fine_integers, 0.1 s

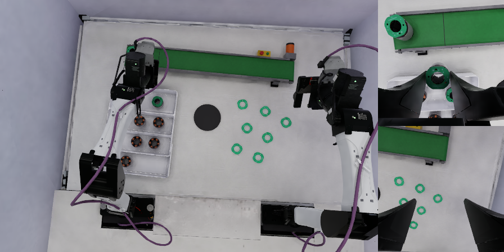R 418 -308 209, 63 4 -78, 9 -100 2, 93. L 490 247 113, 67 -8 -74, -12 -99 0, 44. Camera 159 77 1064, 15 1 -99, 5 -100 0
41796,-30751,20880,-29458,-1387,-10416,9340,48998,24655,11278,28818,-1715,11250,4387

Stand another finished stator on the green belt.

41806,-30744,20903,-29455,-1390,-10428,9340,53355,25649,11345,29027,-957,11336,0
